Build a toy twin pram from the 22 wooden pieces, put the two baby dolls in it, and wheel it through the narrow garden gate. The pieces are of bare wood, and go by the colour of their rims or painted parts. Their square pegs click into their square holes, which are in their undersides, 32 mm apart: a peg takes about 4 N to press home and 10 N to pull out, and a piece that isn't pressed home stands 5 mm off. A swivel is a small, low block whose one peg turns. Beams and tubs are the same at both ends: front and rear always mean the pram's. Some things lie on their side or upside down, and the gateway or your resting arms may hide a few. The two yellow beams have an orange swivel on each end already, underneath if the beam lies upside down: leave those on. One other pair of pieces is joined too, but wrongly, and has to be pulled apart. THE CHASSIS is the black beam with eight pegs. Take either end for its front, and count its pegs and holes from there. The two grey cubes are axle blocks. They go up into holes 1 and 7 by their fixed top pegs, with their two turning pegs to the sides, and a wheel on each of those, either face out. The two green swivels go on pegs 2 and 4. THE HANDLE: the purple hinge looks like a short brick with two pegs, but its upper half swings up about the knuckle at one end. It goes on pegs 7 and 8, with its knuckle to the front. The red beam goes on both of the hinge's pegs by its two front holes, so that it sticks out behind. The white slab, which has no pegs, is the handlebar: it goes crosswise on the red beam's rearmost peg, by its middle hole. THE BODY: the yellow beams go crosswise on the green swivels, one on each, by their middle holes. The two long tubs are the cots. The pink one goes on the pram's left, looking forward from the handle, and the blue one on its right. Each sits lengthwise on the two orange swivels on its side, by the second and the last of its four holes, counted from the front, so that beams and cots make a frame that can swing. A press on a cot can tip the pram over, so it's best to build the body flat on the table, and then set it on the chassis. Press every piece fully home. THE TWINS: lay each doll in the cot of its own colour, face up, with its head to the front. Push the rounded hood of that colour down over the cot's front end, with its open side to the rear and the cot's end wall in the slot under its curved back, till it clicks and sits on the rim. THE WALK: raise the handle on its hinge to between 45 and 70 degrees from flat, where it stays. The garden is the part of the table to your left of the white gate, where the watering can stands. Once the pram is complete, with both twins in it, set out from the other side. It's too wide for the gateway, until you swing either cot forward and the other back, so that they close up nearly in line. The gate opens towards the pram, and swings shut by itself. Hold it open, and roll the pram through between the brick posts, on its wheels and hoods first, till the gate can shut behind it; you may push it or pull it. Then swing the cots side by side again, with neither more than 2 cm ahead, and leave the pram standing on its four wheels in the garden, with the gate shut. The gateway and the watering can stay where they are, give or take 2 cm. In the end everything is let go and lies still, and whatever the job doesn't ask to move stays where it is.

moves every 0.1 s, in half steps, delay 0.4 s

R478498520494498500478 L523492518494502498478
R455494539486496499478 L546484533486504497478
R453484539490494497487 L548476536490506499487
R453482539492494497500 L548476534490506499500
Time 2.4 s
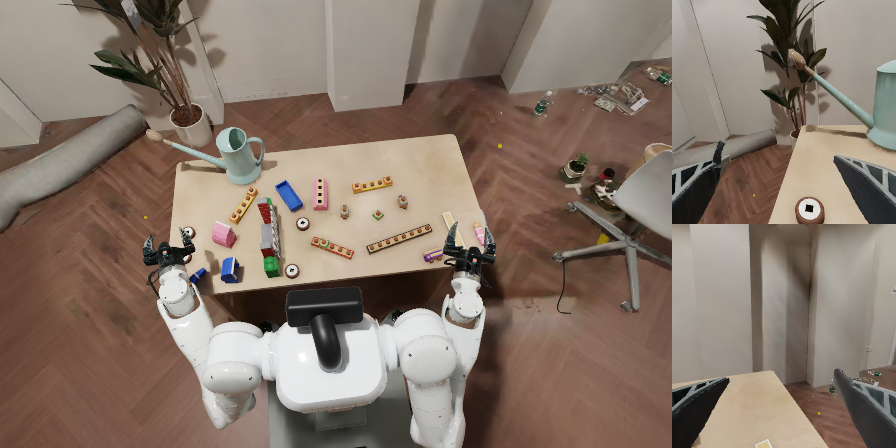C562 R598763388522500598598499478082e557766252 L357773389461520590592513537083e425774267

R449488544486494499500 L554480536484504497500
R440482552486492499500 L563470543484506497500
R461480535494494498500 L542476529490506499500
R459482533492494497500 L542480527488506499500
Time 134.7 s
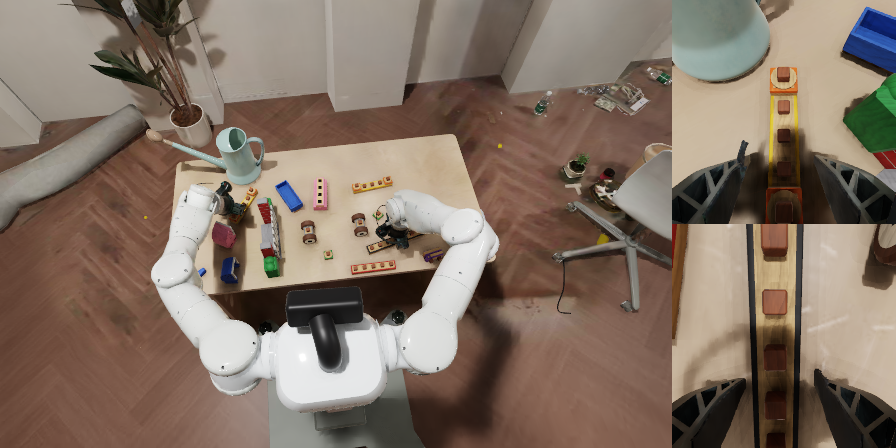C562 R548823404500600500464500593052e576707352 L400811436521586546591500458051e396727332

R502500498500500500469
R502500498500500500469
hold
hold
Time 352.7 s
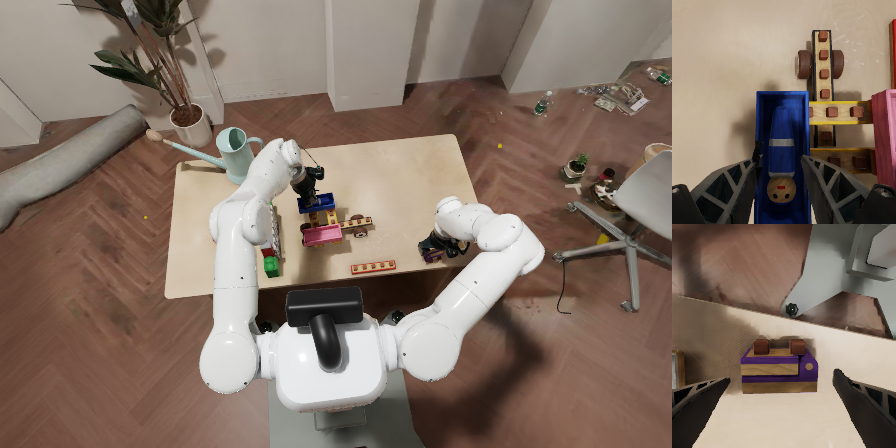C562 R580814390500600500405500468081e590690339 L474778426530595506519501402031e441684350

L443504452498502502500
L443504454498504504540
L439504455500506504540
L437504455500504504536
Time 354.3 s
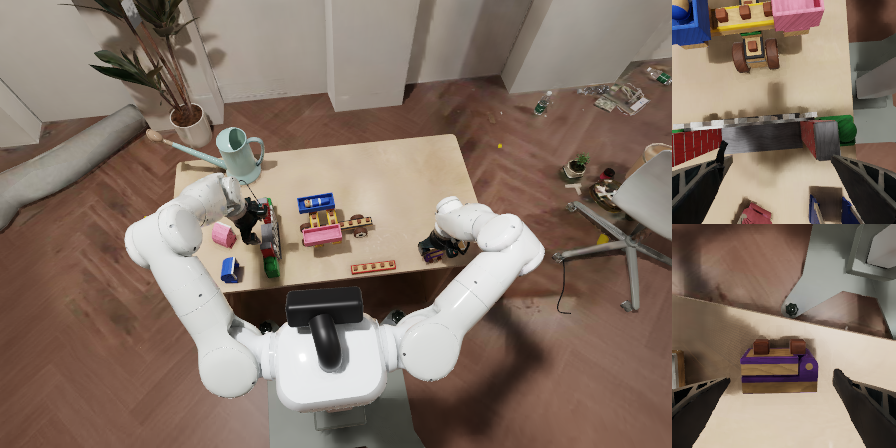C562 R580814390500600500405500468081e590690339 L427781391522598502507501400079e412664331

L439510455498504504500
L439510455e466502467
L437512455500502504500e462504465
L450526464
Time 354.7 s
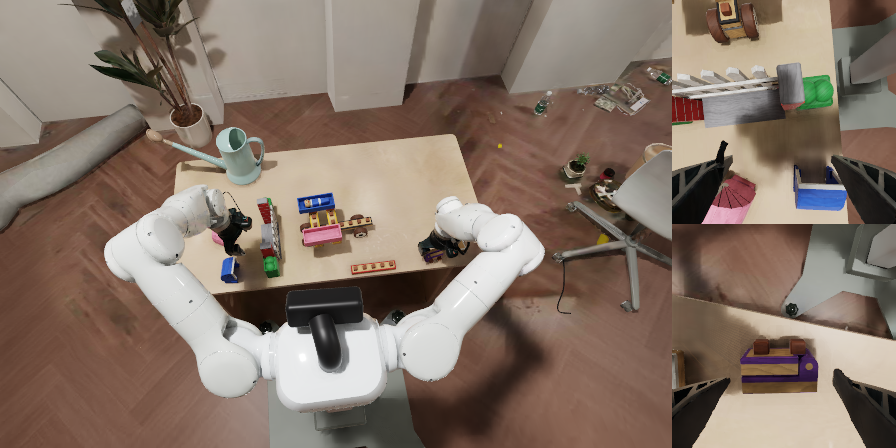C562 R580814390500600500405500468081e590690339 L417783383520598501505501400079e406664325

L466536473
L474538478
L477532482
L485518491
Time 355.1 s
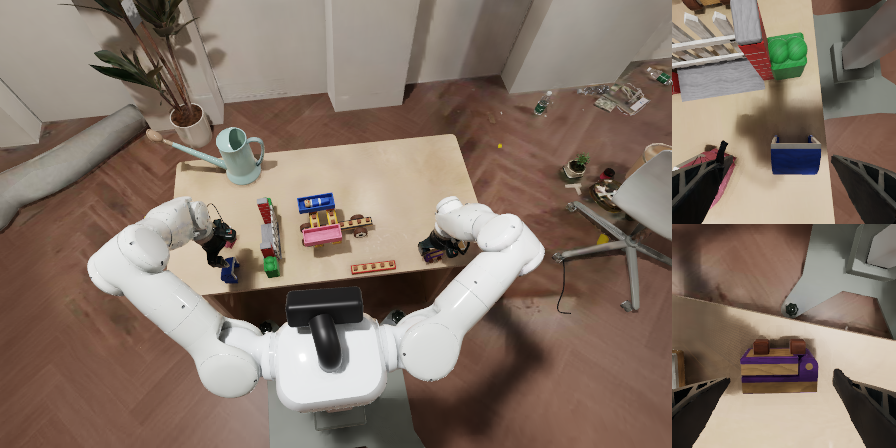C562 R580814390500600500405500468081e590690339 L405785375518598501502500400079e400664320

L492516495
L496518500
L496518500
L496514502
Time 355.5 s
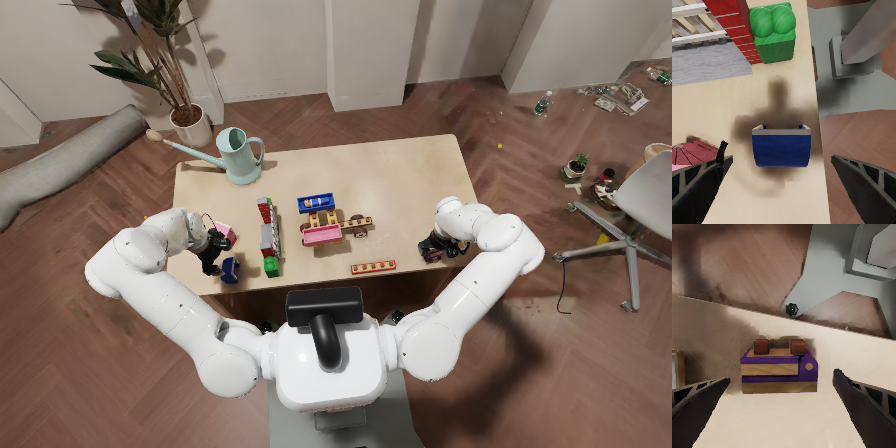C562 R580814390500600500405500468081e590690339 L401792371518598500502500400079e397667320

L496514502
L496516502
L496514502
L498508502
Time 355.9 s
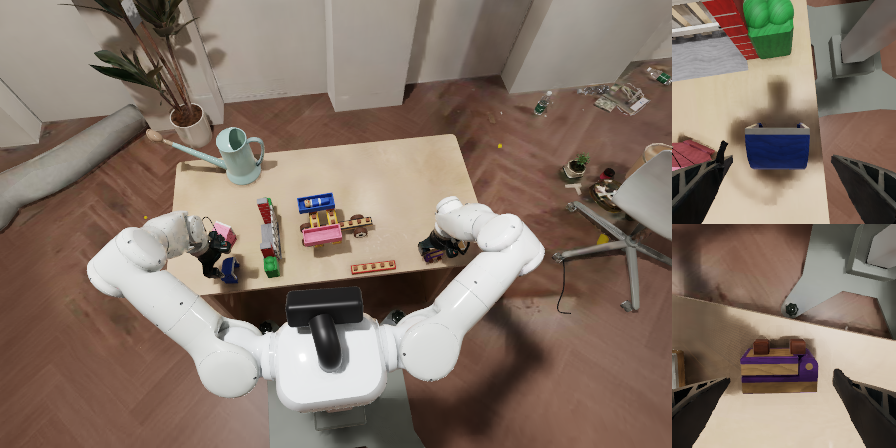C562 R580814390500600500405500468081e590690339 L401795370518598500502500400079e396669321

L498504502
L496500502
L496500502
L496500502
